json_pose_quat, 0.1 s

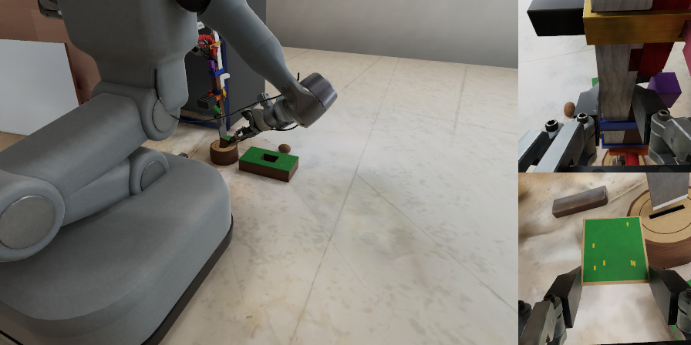R 313 -99 161, 2 76 -65, 94 -24 -25, 53. L 404 10 455, -5 -86 -51, -99 12 -11, 24. Camera -670 -640 755, 76 33 -56, 40 -92 0
{"right": {"position": [0.313, -0.099, 0.161], "rotation": [0.339, -0.748, -0.516, -0.245], "gripper": 0.053}, "left": {"position": [0.404, 0.010, 0.455], "rotation": [0.336, 0.558, -0.668, 0.361], "gripper": 0.024}}

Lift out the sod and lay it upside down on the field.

{"right": {"position": [0.307, -0.086, 0.164], "rotation": [0.355, -0.746, -0.505, -0.249], "gripper": 0.012}, "left": {"position": [0.404, 0.010, 0.450], "rotation": [0.337, 0.559, -0.667, 0.359], "gripper": 0.000}}
